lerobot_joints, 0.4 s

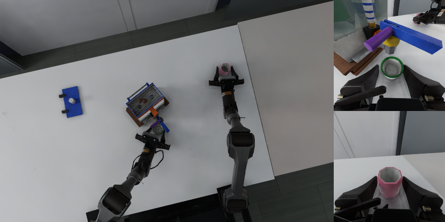R joints -9 140 -75 -4 -45 3, 590 -425 28, 95 -18 -27, -18 -98 0, 65. L joints -51 124 -55 -23 -36 5, 373 -44 20, 72 -46 -51, -53 -85 2, 62. Camera 237 -64 1499, 15 -3 -99, -22 -98 0
{"right_j1.pos": -8.8, "right_j2.pos": 139.8, "right_j3.pos": -74.5, "right_j4.pos": -3.7, "right_j5.pos": -45.3, "right_j6.pos": 3.4, "right_grip.pos": 65, "left_j1.pos": -50.6, "left_j2.pos": 123.5, "left_j3.pos": -55.1, "left_j4.pos": -22.8, "left_j5.pos": -35.9, "left_j6.pos": 5.1, "left_grip.pos": 62}

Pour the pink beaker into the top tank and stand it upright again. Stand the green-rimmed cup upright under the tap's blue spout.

{"right_j1.pos": -8.9, "right_j2.pos": 139.3, "right_j3.pos": -74.2, "right_j4.pos": -3.8, "right_j5.pos": -45.8, "right_j6.pos": 3.4, "right_grip.pos": 66, "left_j1.pos": -50.6, "left_j2.pos": 123.4, "left_j3.pos": -55.0, "left_j4.pos": -22.4, "left_j5.pos": -36.6, "left_j6.pos": 4.7, "left_grip.pos": 62}
